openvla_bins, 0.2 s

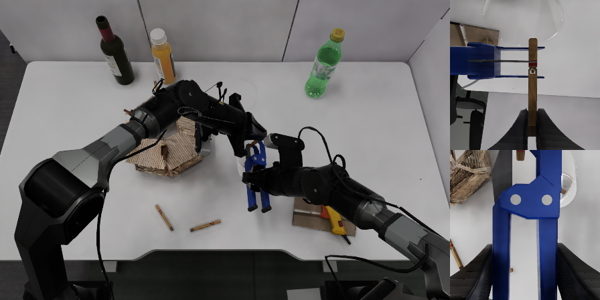R 73 65 764, -45 4 89, 89 16 44, 46. L 77 -35 759, 73 26 63, -6 -89 44, 6. Camera 859, 0 -42 -91

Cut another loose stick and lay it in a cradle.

128 128 128 128 128 128 118 129 132 127 128 128 128 0
